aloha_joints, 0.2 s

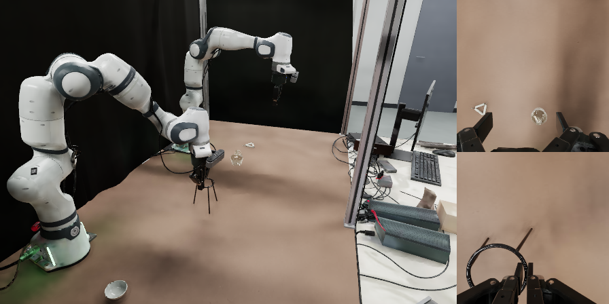R joints 20 12 30 -129 -9 139 63, 350 -118 130, 0 0 -100, -15 -99 0, 9. L joints 8 5 -22 -94 4 95 -16, 560 424 391, -6 5 -100, 4 -100 -5, 87. Camera 826 -1097 767, -31 86 -40, 94 33 0
[0.145, 0.090, -0.380, -1.644, 0.078, 1.658, -0.287, 1.00, 0.347, 0.203, 0.525, -2.245, -0.159, 2.418, 1.102, 0.11]

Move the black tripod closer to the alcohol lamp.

[0.139, 0.086, -0.386, -1.657, 0.076, 1.667, -0.301, 0.54, 0.347, 0.203, 0.525, -2.245, -0.159, 2.418, 1.102, 0.34]
